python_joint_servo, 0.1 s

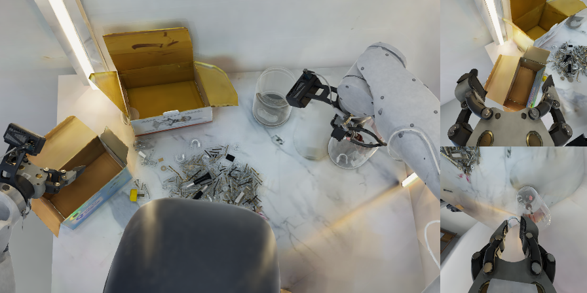R joints 35 -61 -42 -77 19 -27 70, 491 -223 223, -1 -1 -100, 90 -44 -1, 24. L joints 109 -80 -123 -133 52 -31 -60, 357 349 194, 80 -21 -57, -27 -96 -3, 121. Camera 89 -36 1273, 30 5 -95, 16 -99 0
right.servo_j([0.619, -1.061, -0.736, -1.336, 0.332, -0.471, 1.214])
right.gripper.move(0.024)
left.servo_j([1.897, -1.391, -2.151, -2.329, 0.902, -0.533, -1.041])
left.gripper.move(0.121)

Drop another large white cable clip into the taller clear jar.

right.servo_j([0.580, -1.053, -0.756, -1.193, 0.331, -0.549, 1.225])
right.gripper.move(0.000)
